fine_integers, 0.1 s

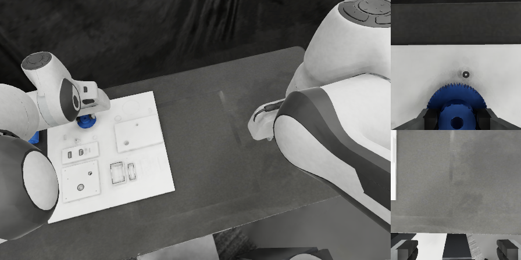R 325 -249 316, -4 -1 -100, -1 -100 1, 77. L 665 250 46, 0 0 -100, -5 -100 0, 33. Camera 167 8 790, 41 -12 -90, -30 -95 -1
32519,-24902,31600,31311,-91,-582,7741,66547,24957,4612,-31380,741,29,3307

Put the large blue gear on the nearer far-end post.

32520,-24901,31600,31311,-90,-582,7766,66567,24957,4404,-31403,754,78,2834
